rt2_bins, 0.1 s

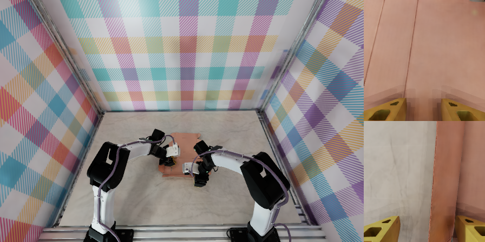R 252 -74 22, -13 38 -92, 99 2 -13, 49. L 364 37 15, 1 -64 -77, -100 -2 0, 29. Camera -56 -8 860, 64 0 -77, -1 -100 -1

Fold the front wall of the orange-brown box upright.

0 125 128 129 127 126 129 118 128 128 128 128 128 128 171
